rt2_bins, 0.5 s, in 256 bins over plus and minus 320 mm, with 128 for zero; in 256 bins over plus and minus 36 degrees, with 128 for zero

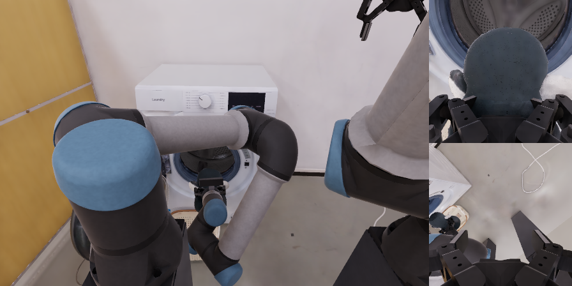R 337 -257 1063, 2 -1 -100, -67 -74 -1, 85. L 493 167 441, 88 14 -45, 16 -99 -1, 20. Camera -211 109 1114, 85 4 -52, 5 -100 0

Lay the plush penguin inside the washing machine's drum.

0 128 128 128 128 128 128 0 130 126 132 129 118 125 255
